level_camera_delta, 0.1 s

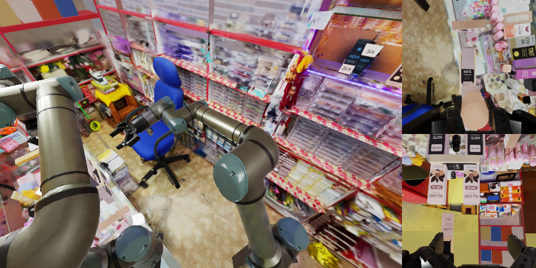R -388 551 466, -77 28 -57, 60 0 -80, 87. L -565 518 418, 0 100 0, -80 0 -60, 34. Camera 925, 1 73 69, 100 -1 0

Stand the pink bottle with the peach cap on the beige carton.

R500500500500500500501 L517500491500500500466
